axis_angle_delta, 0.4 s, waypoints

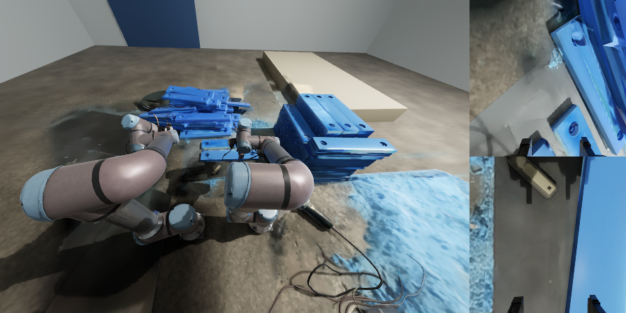R 427 -116 150, 12 2 -99, 99 9 12, 62. L 525 345 238, 47 -35 -81, 67 -45 59, 48. Camera -203 5 893, 63 -9 -77, -9 -99 4

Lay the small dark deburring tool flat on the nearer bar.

right position: -0.1 0.3 0.1; rotation: -0.26 0.96 -0.01 1.7
left position: 0.2 0.6 0.5; rotation: 0.95 0.30 0.00 1.0; gripper: 4.8
